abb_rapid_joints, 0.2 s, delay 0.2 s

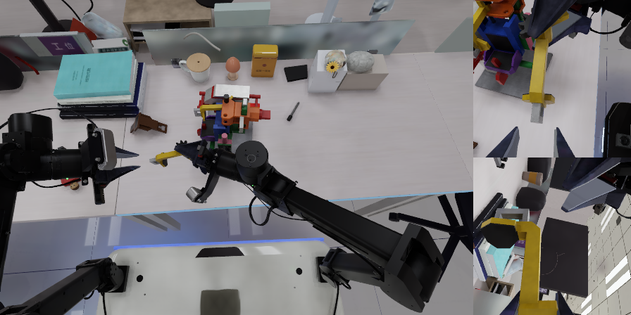R joints 50 85 54 26 -20 -101, 275 83 272, 37 92 -10, -11 15 98, 24. L joints 7 72 76 -76 54 78, 247 187 281, 25 -79 -56, -97 -20 -15, 26. Camera 32 -29 793, 39 -3 -92, -4 -100 1
T_ROB_R: MoveAbsJ [50.5,84.8,53.9,26.0,-19.6,-101.5], vmax, fine, tool0;
T_ROB_R: g_MoveTo 24.2;
T_ROB_L: MoveAbsJ [7.3,71.6,76.4,-75.9,54.4,78.0], vmax, fine, tool0;
T_ROB_L: g_MoveTo 25.7;

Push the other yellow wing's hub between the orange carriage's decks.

T_ROB_R: MoveAbsJ [52.2,87.7,55.6,28.0,-20.4,-104.0], vmax, fine, tool0;
T_ROB_R: g_MoveTo 0.0;
T_ROB_L: g_MoveTo 25.9;
